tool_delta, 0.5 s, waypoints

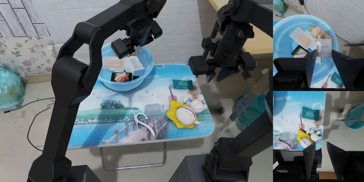R 251 434 383, 0 100 -1, 99 0 11, 30. L -11 433 548, -15 89 44, 82 -14 56, 35. Camera 578, -1 79 61, 100 1 0

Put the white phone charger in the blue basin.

R500500500500500500501 L482494538508495502490
